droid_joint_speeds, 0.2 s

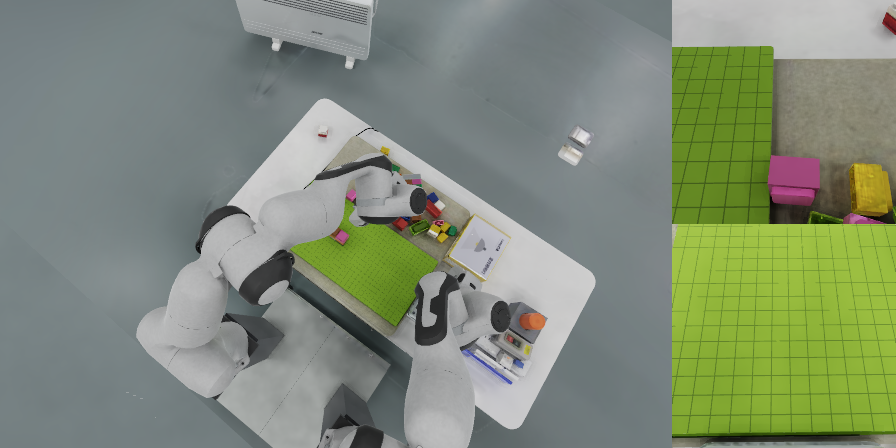R joints 26 11 -20 -135 44 139 -75, 497 -158 165, -1 39 -92, 100 2 0, 62. L joints 1 38 -18 -99 48 115 -89, 630 182 129, -1 54 -84, 100 2 -1, 60. Camera 257 8 1267, 21 16 -96, 61 -79 0

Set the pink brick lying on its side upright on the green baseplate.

[0.00, -0.01, 0.00, -0.01, 0.00, 0.00, 0.00, 0.21, 0.01, -0.01, 0.01, -0.03, 0.01, 0.04, -0.03, 0.21]
